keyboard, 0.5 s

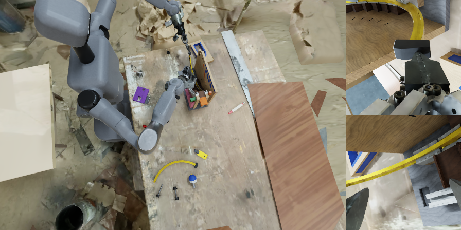R 122 986 585, 34 64 69, 1 73 -69, 80. L 126 960 751, 41 52 -75, 3 82 58, 0. Camera 1088, 1 96 26, 100 -1 0

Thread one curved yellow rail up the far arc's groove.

L> d4 f10 s11 k1
